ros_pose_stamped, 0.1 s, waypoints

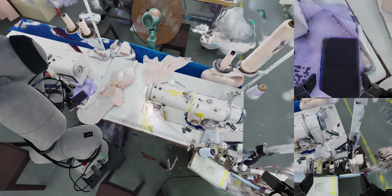R 349 -354 397, 48 2 -88, 2 -100 -1, 89. L 143 680 11, 36 -4 -93, -11 -99 0, 89. Camera 134 23 920, 34 26 -91, 61 -79 0
right_pose: {position: {x: 0.3489, y: -0.3544, z: 0.3971}, orientation: {x: -0.969, y: -0.007, z: -0.247, w: 0.007}}
right_gripper: {position: 0.0892}
left_pose: {position: {x: 0.1433, y: 0.6800, z: 0.0115}, orientation: {x: 0.981, y: -0.054, z: 0.186, w: 0.010}}
left_gripper: {position: 0.0888}

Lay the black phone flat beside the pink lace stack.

left_pose: {position: {x: 0.1315, y: 0.6804, z: 0.0091}, orientation: {x: 0.981, y: -0.055, z: 0.187, w: 0.013}}
left_gripper: {position: 0.0892}
